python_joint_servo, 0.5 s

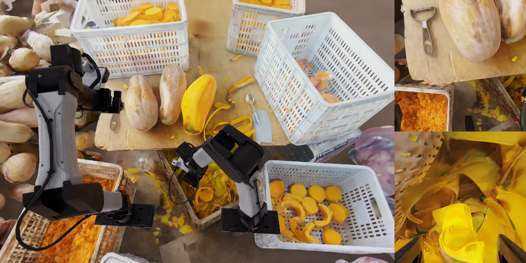R joints 48 113 42 -13 -2 -15, 187 -14 282, 5 10 -99, 89 -45 0, 62. L joints 13 78 97 -84 7 12, 276 274 672, 44 -2 -90, -1 -100 1, 98. Camera -126 -32 1214, 51 1 -86, 5 -100 1
right.servo_j([0.842, 1.966, 0.729, -0.220, -0.027, -0.259])
right.gripper.move(0.062)
left.servo_j([0.233, 1.357, 1.701, -1.468, 0.124, 0.215])
left.gripper.move(0.098)

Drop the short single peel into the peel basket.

right.servo_j([0.812, 1.858, 0.732, -0.310, -0.042, -0.288])
